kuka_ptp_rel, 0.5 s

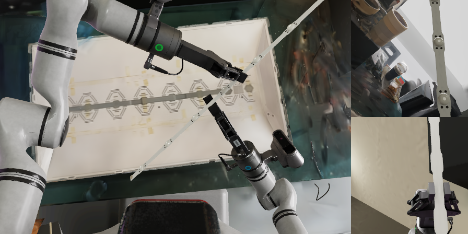R joints -11 124 -113 -52 -15 -92 91, 286 -81 304, 59 54 60, 64 14 -76, 34. L joints -73 -109 69 45 92 95 -165, 341 -128 341, -26 -89 -39, -64 -15 76, 14. Camera 158 -3 897, 17 0 -98, 0 -100 0

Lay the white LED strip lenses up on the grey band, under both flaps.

R: PTP_REL {A1 0.67, A2 -3.37, A3 1.55, A4 7.39, A5 1.32, A6 -8.12, A7 0.23}
R: GRIP(36.0)
L: PTP_REL {A1 0.76, A2 0.00, A3 1.88, A4 4.55, A5 1.90, A6 0.03, A7 -1.30}
L: GRIP(0.0)
